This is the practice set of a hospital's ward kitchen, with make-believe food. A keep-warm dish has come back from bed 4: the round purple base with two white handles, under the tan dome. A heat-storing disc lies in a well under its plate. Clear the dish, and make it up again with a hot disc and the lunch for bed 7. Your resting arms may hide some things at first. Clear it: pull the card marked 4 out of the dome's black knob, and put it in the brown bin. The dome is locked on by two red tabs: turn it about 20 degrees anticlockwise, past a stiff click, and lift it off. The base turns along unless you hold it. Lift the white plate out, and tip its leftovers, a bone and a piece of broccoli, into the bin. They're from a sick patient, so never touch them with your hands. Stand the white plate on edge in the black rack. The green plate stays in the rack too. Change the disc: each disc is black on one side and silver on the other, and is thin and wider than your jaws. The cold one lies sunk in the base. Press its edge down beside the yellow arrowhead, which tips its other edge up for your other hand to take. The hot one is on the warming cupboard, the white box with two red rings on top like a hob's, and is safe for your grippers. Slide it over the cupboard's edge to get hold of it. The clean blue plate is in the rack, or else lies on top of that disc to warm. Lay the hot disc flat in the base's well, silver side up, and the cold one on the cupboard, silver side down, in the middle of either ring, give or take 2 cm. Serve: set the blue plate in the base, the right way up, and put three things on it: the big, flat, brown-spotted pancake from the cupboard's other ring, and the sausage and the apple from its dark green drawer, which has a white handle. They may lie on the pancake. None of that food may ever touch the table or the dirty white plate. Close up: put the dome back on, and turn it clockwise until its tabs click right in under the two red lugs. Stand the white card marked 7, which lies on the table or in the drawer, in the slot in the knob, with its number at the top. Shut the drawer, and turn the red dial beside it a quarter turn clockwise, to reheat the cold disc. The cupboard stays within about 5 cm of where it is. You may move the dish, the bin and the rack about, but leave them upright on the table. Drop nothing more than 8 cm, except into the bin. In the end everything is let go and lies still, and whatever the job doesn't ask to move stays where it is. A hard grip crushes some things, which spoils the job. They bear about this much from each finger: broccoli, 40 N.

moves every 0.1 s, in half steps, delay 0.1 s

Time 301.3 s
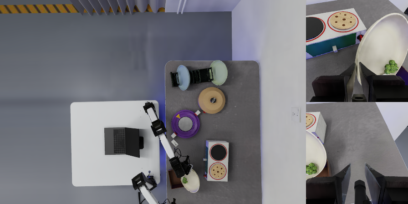C589 R549953062574567493490501400026 L567961130569565467460496409007

L487462479506512456493
L485462481506512456493
L483462481506512456493
L479464483504510456493
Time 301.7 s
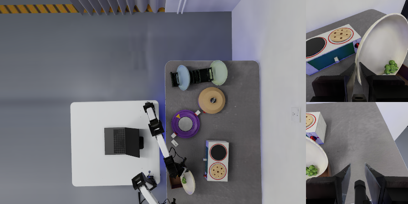C589 R549953062574567493490501400026 L563957128579550465453512413007

L475466485502510454493
L471470487500510456493
L474470489500510460493
L482470491497506470493
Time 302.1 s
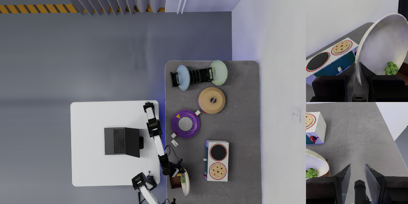C589 R549953062574567493490501400026 L557956126586531460451530418007

L486472493495504476493
L486478493497504480493
L486484493497504480493
L486488493499504482493
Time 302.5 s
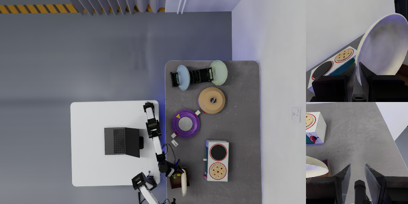C589 R549953062574567493490501400026 L553952125589517457454539420007

L492492496499504486493
L490490496499504486493
L488490493499504486493
L490492494496504490493
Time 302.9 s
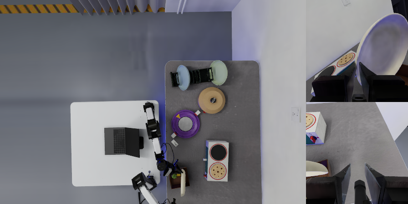C589 R549953062574567493490501400026 L551952125589510455456544422007

L496494494496502494493
L500496496
L500496496
L500496496
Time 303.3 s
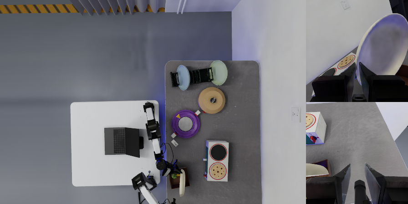C589 R549953062574567493490501400026 L551952125589507455457546422007

L500496496
L500496496
hold
hold
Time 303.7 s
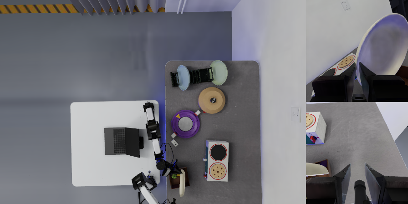C589 R549953062574567493490501400026 L551951124589507455457545422007

hold
hold
L502472508504502502493
L505444516508502504493
L516444539514500509493
